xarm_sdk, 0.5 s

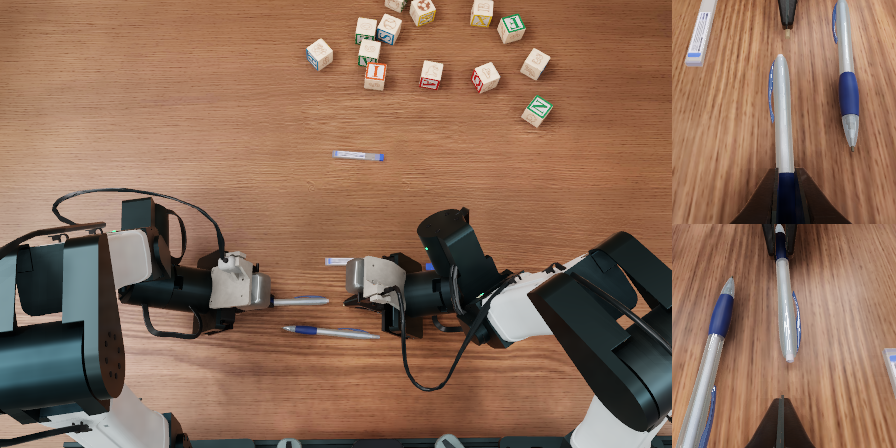R 210 23 14, 1 82 -57, 100 -5 -4, 1. L 214 145 15, -2 -80 -60, -100 1 1, 10. Camera 30 54 898, 32 -1 -95, -1 -100 0
right.set_servo_cartesian([210.4, 23.3, 14.2, -175.6, -55.0, 83.7])
right.set_gripper_position(10)
left.set_servo_cartesian([214.1, 144.7, 15.3, 178.7, -52.9, -89.6])
left.set_gripper_position(95)

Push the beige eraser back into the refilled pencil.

right.set_servo_cartesian([213.7, 37.5, 17.7, -177.6, -56.2, 87.0])
right.set_gripper_position(0)
left.set_servo_cartesian([213.9, 144.7, 15.3, 178.7, -52.9, -89.6])
left.set_gripper_position(65)
